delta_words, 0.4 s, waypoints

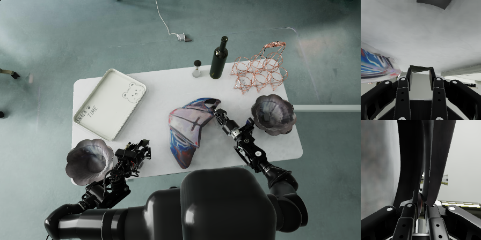R 164 1101 419, -53 20 82, -7 -98 19, 10. L -192 1106 237, 27 59 76, -96 14 24, 33. Camera 1166, -1 95 31, 100 1 0

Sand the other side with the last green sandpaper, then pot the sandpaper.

R right 2 down 9 near 4 tipnear 1 tipright 1 close 10 L left 20 down 23 near 25 ccw 2 tipleft 6 close 33
